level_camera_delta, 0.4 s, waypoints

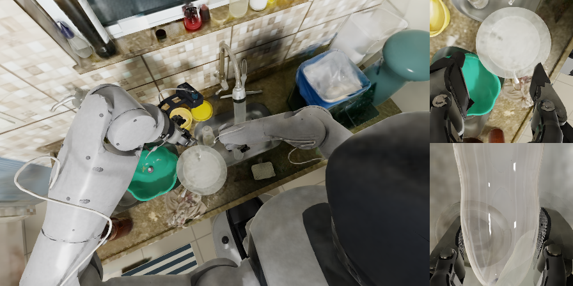R 151 929 290, 36 92 15, 36 1 -93, 67. L -87 501 188, 31 93 22, 72 -7 -69, 60. Camera 818, 0 95 30, 100 0 0

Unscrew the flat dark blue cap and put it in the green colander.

R495439495502500505459 L500500500500500500501
